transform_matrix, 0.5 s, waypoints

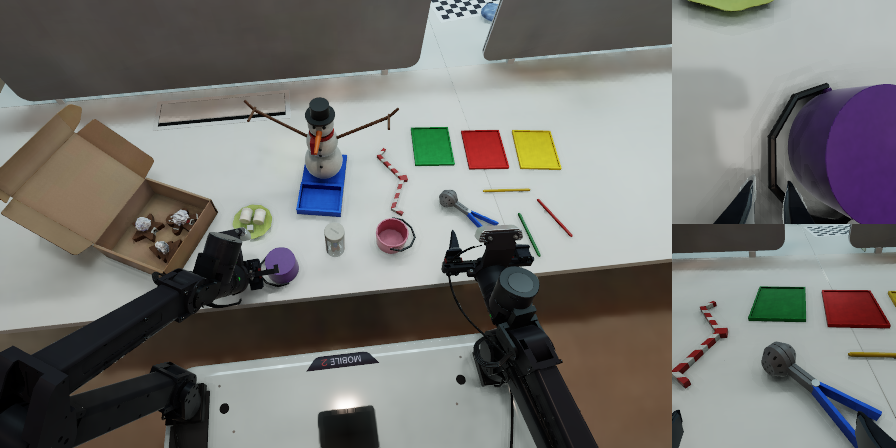R 239 -303 117, 97 -4 -22, -5 -100 -2, 88. L 244 165 36, 45 -27 -85, -6 -96 27, 17. Camera -101 5 824, 49 -3 -87, -11 -99 -2
right matrix: 0.221 -0.046 0.974 0.239 -0.028 -0.999 -0.041 -0.303 0.975 -0.018 -0.222 0.117; gripper: 0.088
left matrix: 0.890 -0.063 0.451 0.244 0.067 -0.962 -0.266 0.165 0.450 0.267 -0.852 0.036; gripper: 0.017

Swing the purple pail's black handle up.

left matrix: 0.889 -0.066 0.452 0.254 0.067 -0.960 -0.273 0.159 0.452 0.273 -0.849 0.020; gripper: 0.015
